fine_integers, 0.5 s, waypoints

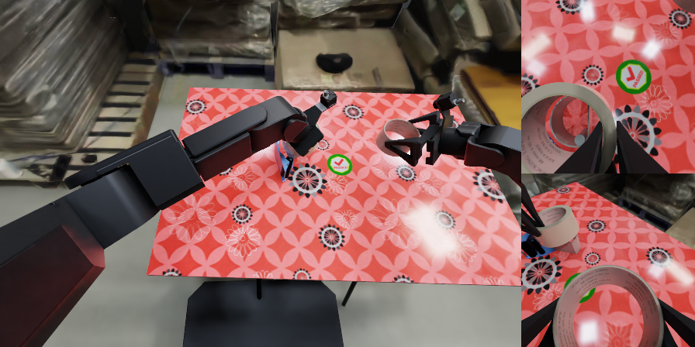R 562 -323 141, 60 60 -53, 70 -71 0, 82. L 571 -119 105, 26 -54 -80, -86 -50 6, 14. Base. Camera 214 27 576, 49 -3 -87, -2 -100 2
56231,-32262,14053,-22756,-9346,-12630,8201,57146,-11889,10518,23326,-13168,7350,1369,0,0,0

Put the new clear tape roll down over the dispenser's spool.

56234,-32219,14099,-22590,-9322,-12698,4094,57332,-12473,9881,23402,-13026,7177,0,-8,-5,-11
